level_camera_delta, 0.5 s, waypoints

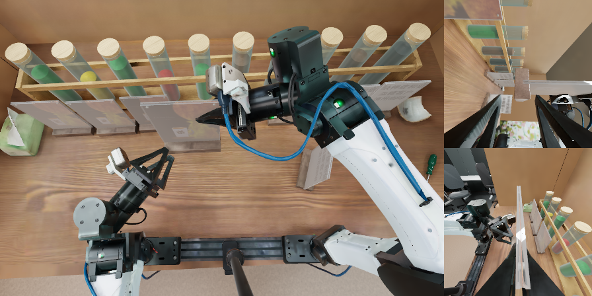R -34 411 193, -93 37 -4, -4 2 100, 6. L -131 545 154, 60 2 80, -1 -100 3, 51. Camera 786, 0 95 31, 100 0 0

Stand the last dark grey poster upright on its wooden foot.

R496555500499510499494 L509497487485508511521
